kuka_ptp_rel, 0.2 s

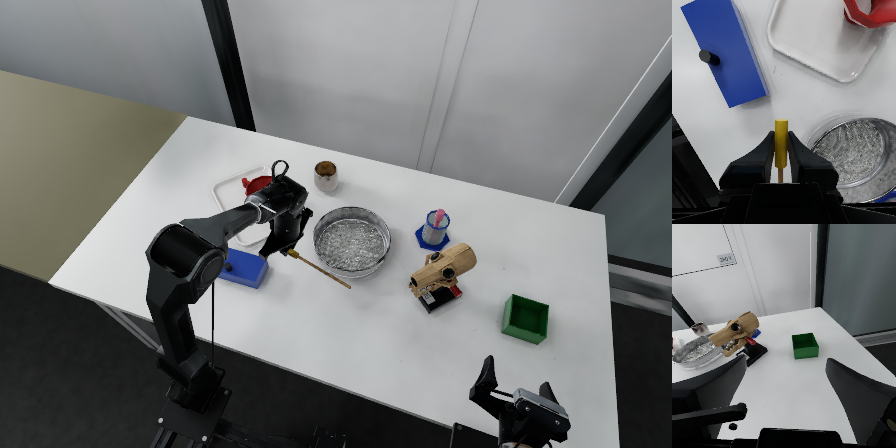R joints 3 0 0 -3 20 15, 176 -296 178, 96 -1 -26, -6 -98 -19, 100. L joints -13 104 -74 6 65 -87, 334 235 105, -1 11 -99, 95 -32 -4, 16. Camera -109 -50 928, 55 19 -82, 33 -95 -1

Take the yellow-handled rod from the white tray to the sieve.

L: PTP_REL {A1 -5.19, A2 2.49, A3 0.58, A4 2.05, A5 -0.70, A6 -9.69}
L: GRIP(1.2)
